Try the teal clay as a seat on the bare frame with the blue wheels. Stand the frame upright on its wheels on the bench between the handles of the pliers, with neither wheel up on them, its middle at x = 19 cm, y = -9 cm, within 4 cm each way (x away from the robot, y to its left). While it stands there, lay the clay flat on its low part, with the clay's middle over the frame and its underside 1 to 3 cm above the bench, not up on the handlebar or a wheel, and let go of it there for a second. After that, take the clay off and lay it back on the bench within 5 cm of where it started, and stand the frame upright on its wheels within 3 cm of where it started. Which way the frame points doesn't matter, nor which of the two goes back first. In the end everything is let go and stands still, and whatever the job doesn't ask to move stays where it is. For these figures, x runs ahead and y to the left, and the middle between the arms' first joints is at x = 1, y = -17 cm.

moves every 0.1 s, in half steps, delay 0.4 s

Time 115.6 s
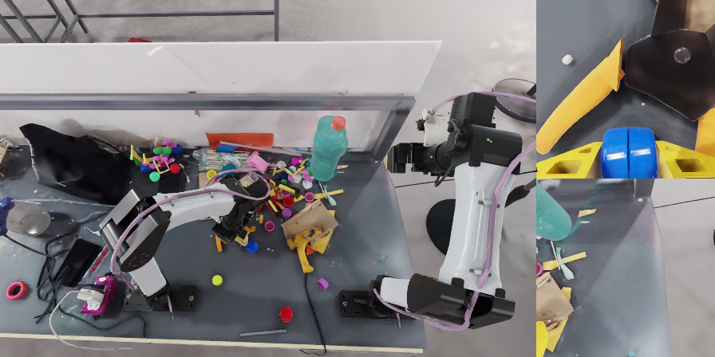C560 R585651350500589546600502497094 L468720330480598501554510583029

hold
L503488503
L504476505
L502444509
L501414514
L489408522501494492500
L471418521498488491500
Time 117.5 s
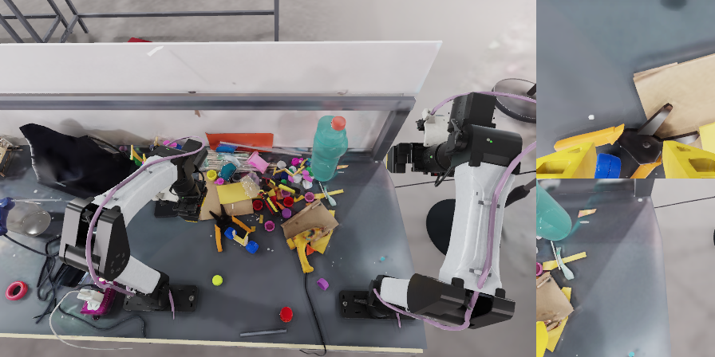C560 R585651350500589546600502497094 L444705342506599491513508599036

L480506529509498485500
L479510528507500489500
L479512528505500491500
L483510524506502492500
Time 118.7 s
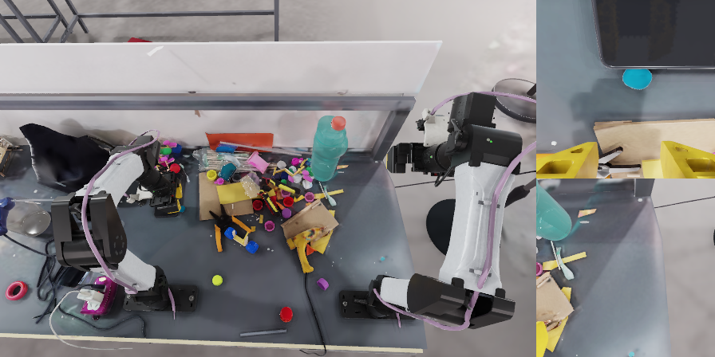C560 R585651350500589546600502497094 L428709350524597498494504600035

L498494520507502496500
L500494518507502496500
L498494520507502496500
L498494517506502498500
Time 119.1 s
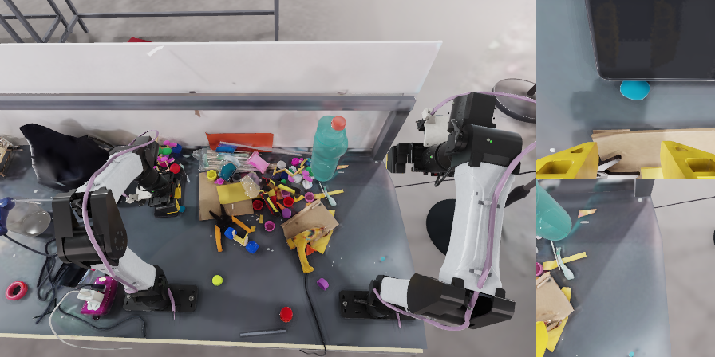C560 R585651350500589546600502497094 L427710351524597497494505600035

L499496514
L501498507
hold
hold
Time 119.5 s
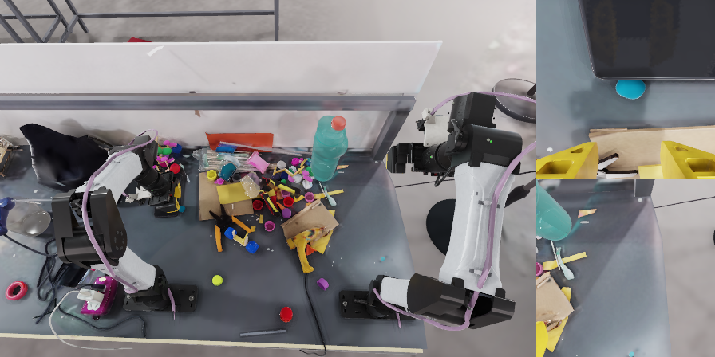C560 R585651350500589546600502497094 L427710352525597498495503600035

hold
L500512497
L501522494
L500540490
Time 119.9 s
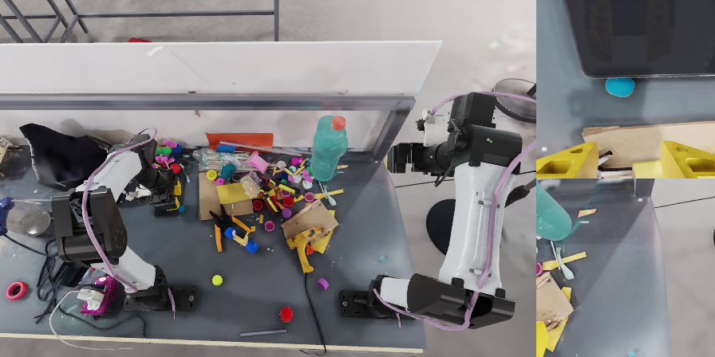C560 R585651350500589546600502497094 L427709353526597500495502600035

L502552483
L502554483
L500542490
L501534494
L501530494
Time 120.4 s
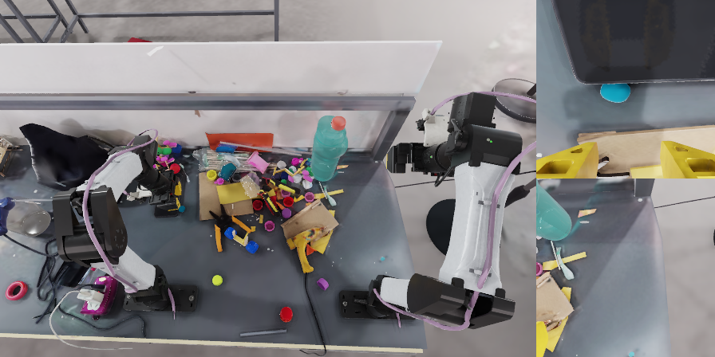C560 R585651350500589546600502497094 L427712353526597501495501600035

L501530492
L501528492
L501522492
L501522489
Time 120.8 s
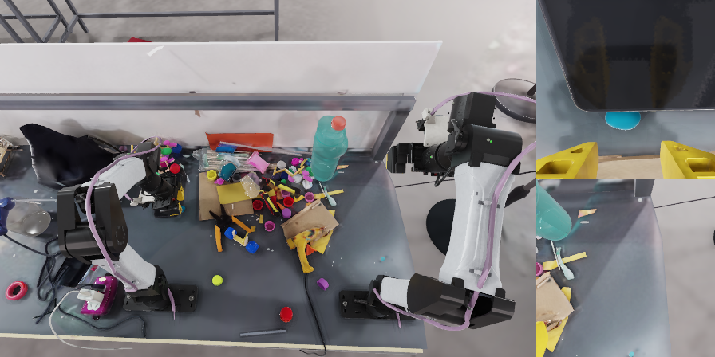C560 R585651350500589546600502497094 L427717353526597500495501600035

L501524489
L501522486
L501516486
L501512486497500500495
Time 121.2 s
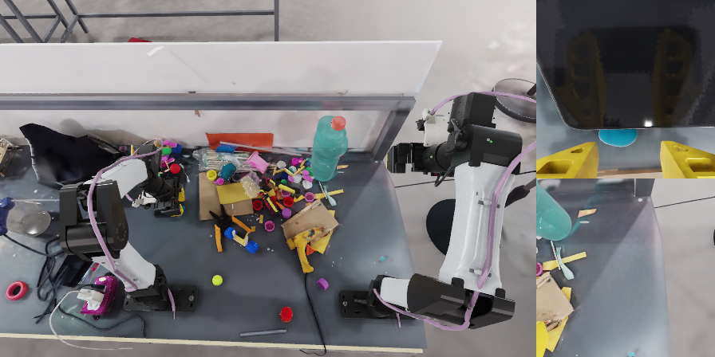C560 R585651350500589546600502497094 L427720353526597501495500600035

L501510486497500500495
L501510486497500500494
L501508486496500501494
L501506489497500500494
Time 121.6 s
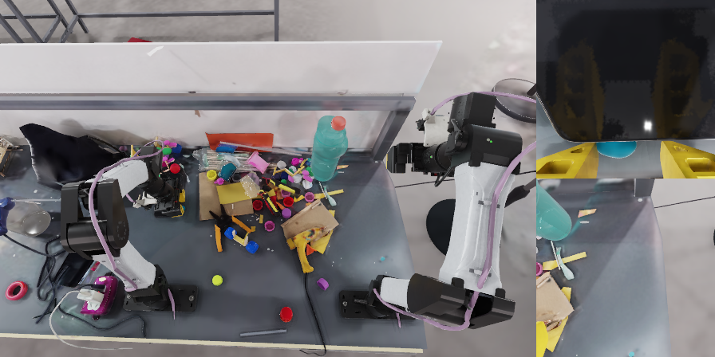C560 R585651350500589546600502497094 L427722353526597501495500600034

L501502492497500500494
L501502494498500501494
L500500497500500500494
L500500497500500500494
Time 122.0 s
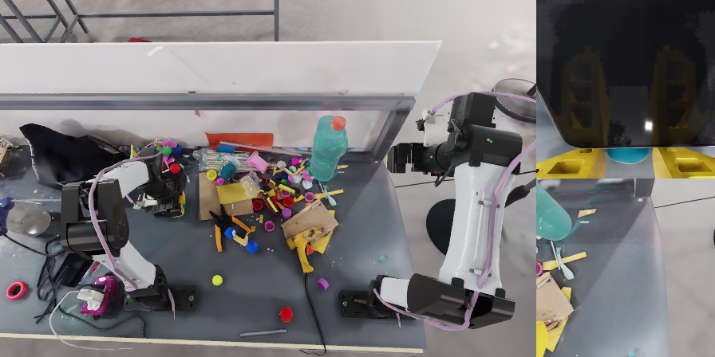C560 R585651350500589546600502497094 L427723352526597500495501600025

L499500496498500501494
L499500496498500501495
L499500496498500501495
L500500497498500501507
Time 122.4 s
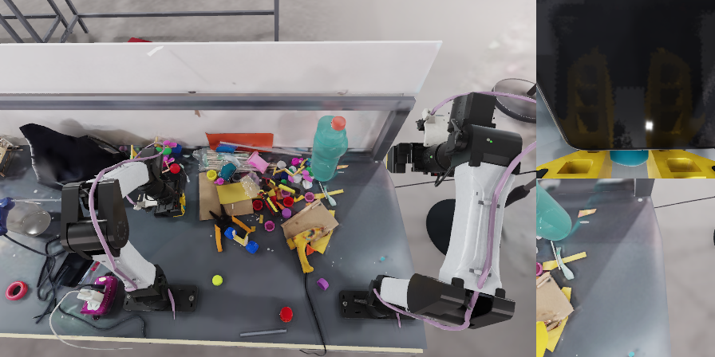C560 R585651350500589546600502497094 L427723352526597500495501600019

hold
hold
hold
hold
hold
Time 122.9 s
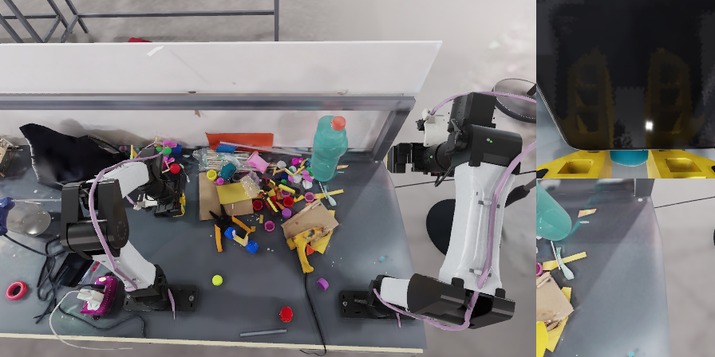C560 R585651350500589546600502497094 L427723352526597500495501600019

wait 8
L500488497
L500478497
L502444499
L502412509
L519396510508506501500
L538396502507514499500
L562428480500524500500
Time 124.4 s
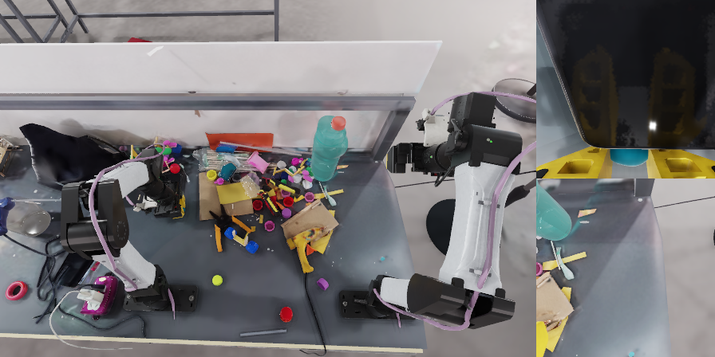C560 R585651350500589546600502497094 L427722350526596496495505600019

L573450469494530499500
L564468473494526499500
L566472479497526500500
L570472484500526500500
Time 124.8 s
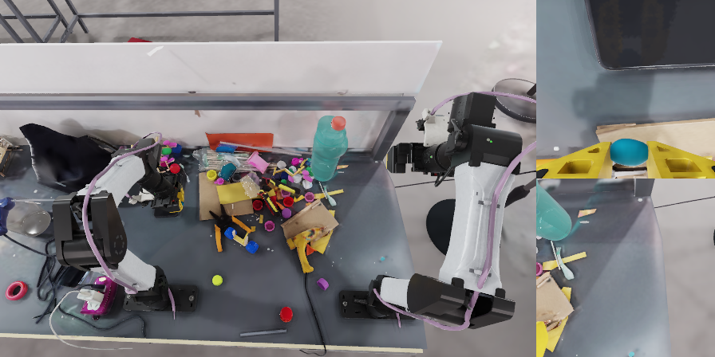C560 R585651350500589546600502497094 L431709349526596497501503600019

L571474486503526500500
L574474486503526500500
L575474485503526500500
L574476486502524499500
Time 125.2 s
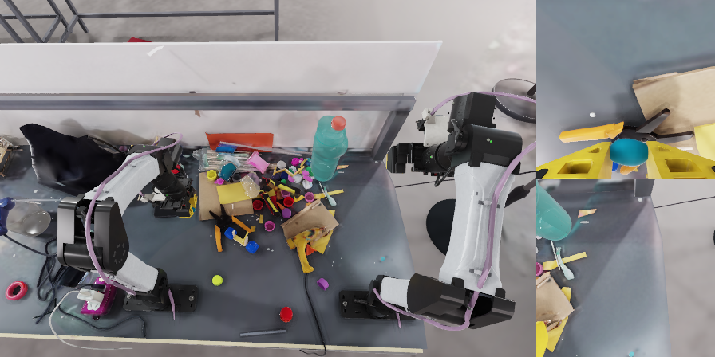C560 R585651350500589546600502497094 L442706342524596486518510598019

L575480485500524500500
L577486483498524501500
L577488483498524501500
L556490493500514500500
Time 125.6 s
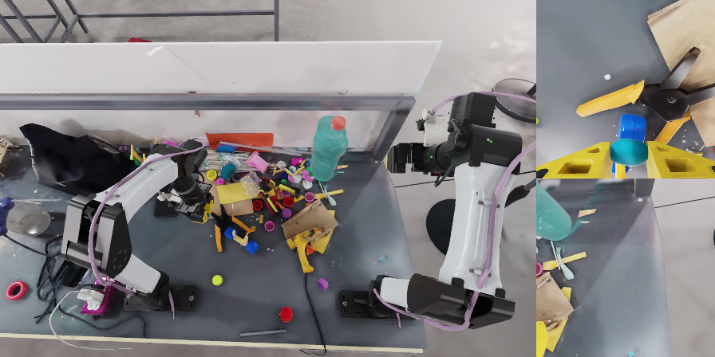C560 R585651350500589546600502497094 L454703336520596480535512593019

L546494496502508499500
L543496498
L546498499502504499500
L547498500
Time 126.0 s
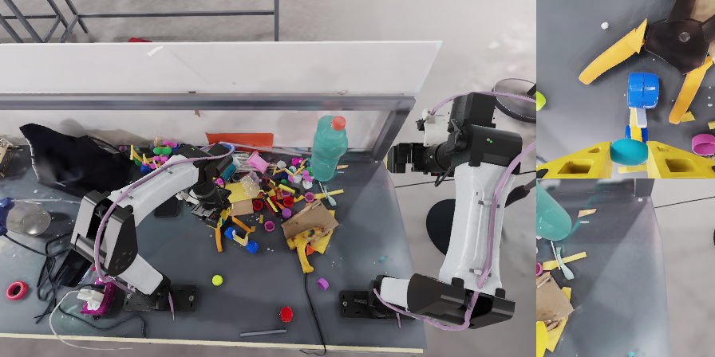C560 R585651350500589546600502497094 L465701331515596475549515586019

L541498505503502497500
L536498506
L529496510503500495500
L530496511503498495500
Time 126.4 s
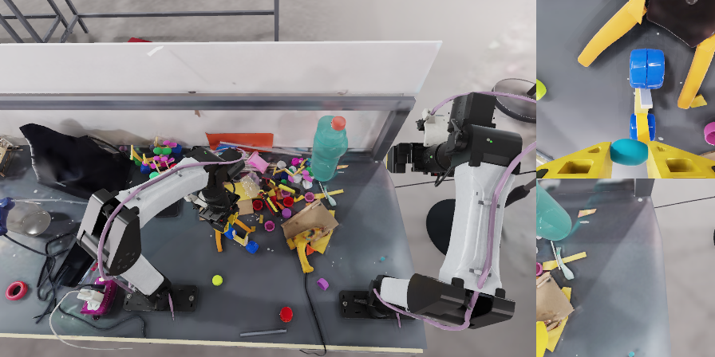C560 R585651350500589546600502497094 L470701328512595473553517583019

L532498510505498493500
L536500509505498493500
L536500509505498493500
L531500513505498493500
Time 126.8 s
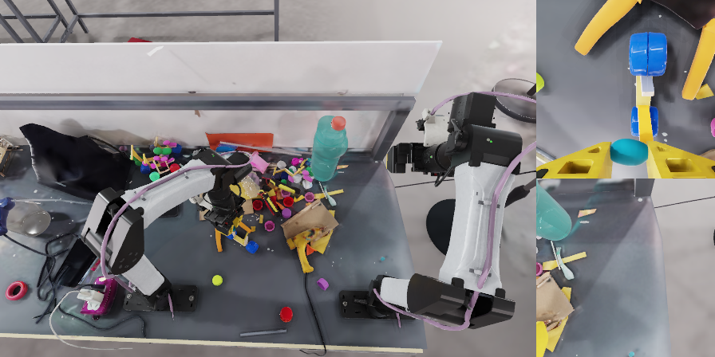C560 R585651350500589546600502497094 L472702326511595472554518582019

L528500516505498493500
L527498517505498493500
L525498518504498492500
L525496518505498491500
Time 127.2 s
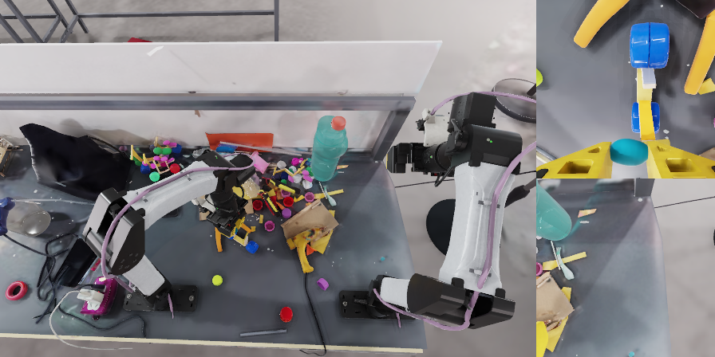C560 R585651350500589546600502497094 L474702325510595472554518582019

L525496518505498491500
L523496515505500493500
L516498510
L508500504
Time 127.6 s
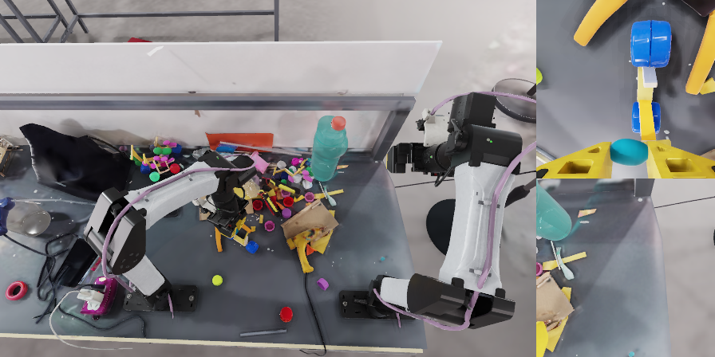C560 R585651350500589546600502497094 L474702325510595472554519582019

hold
hold
hold
hold
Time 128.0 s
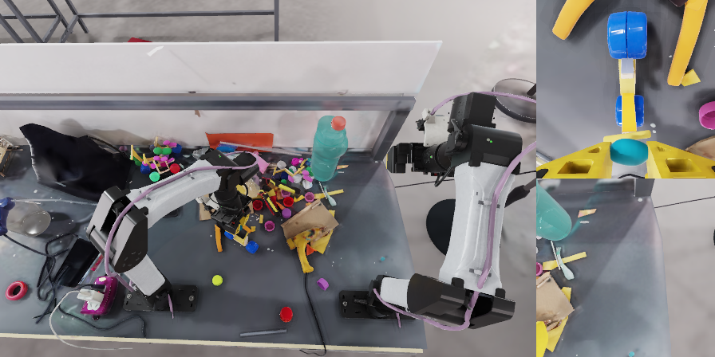C560 R585651350500589546600502497094 L477702327513596474554515583019

L497510497
L498520494500498500500
L495542491
L493556488
L495546491
L499542496
L502540499
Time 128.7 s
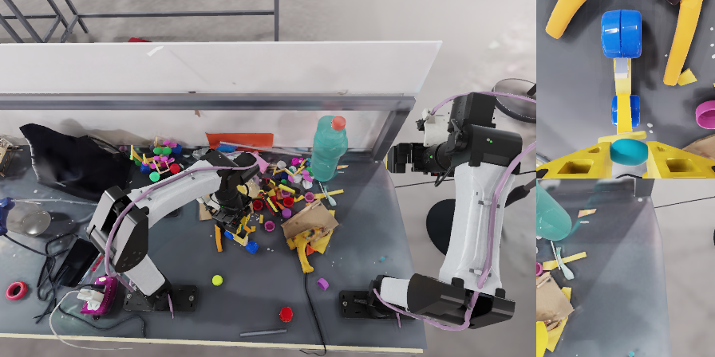C560 R585651350500589546600502497094 L477703327513596474554515583019

L499542496
L496534495
L496528495
L496526495
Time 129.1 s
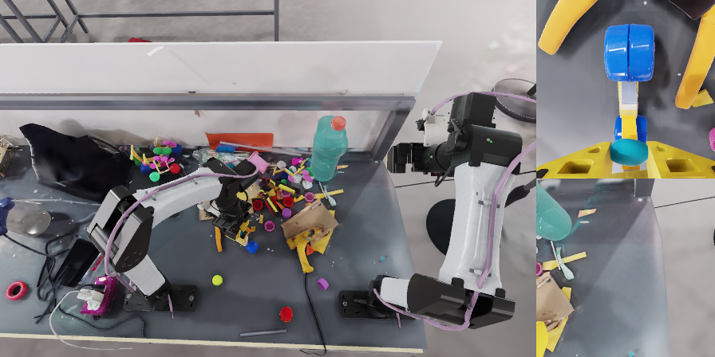C560 R585651350500589546600502497094 L477710326513596474553515583019

L495526494
L495528494
L494526492
L495522494
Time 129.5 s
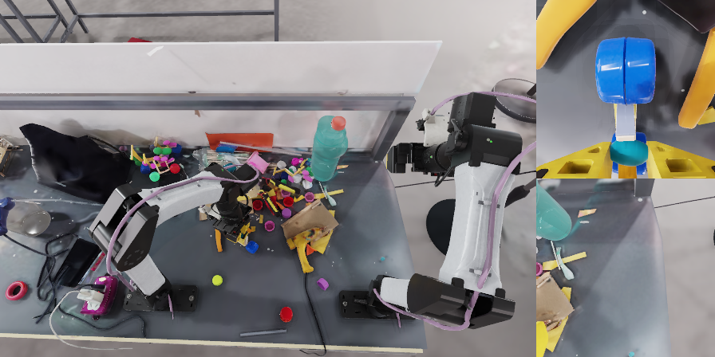C560 R585651350500589546600502497094 L476714326514596475553514583019

L495516494
L496512493
L494510492
L492510491
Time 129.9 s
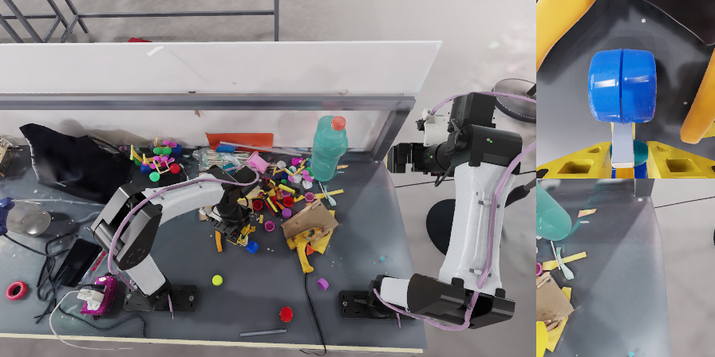C560 R585651350500589546600502497094 L476717325514596475553514583019

L494508492
L496504495
hold
L499502498500500500514
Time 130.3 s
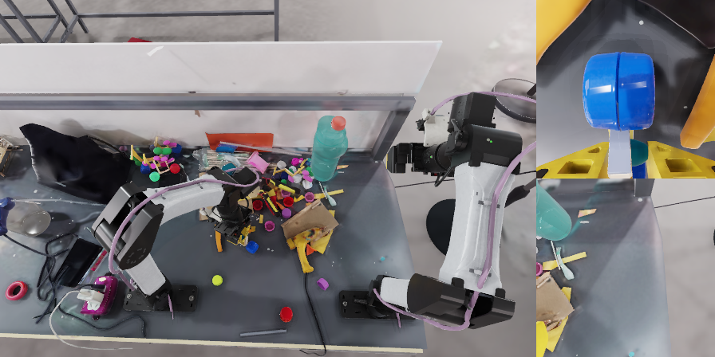C560 R585651350500589546600502497094 L476718325514596475554514583019

L500500500500500500513
L500500500500500500508
hold
hold
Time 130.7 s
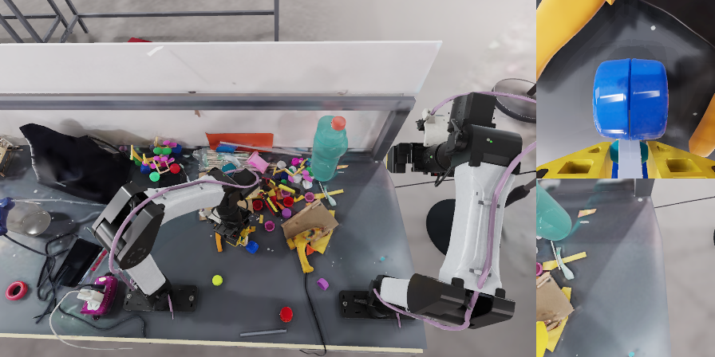C560 R585651350500589546600502497094 L476719325513596474553515583021

hold
hold
L500500500
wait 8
L500500500499500498495
L500500500499500498495
L500500500500500500494
L498500501500500500494
L498500501500500500494
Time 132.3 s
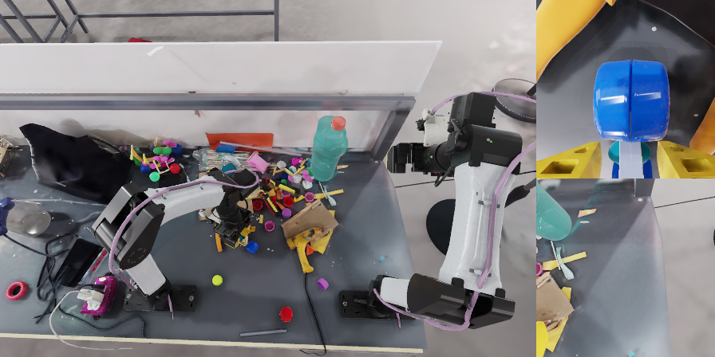C560 R585651350500589546600502497094 L476719325513596474553515583030

L498500501500500500494
L498500501500500500494
L500500500500500500494
L500500500500500500495
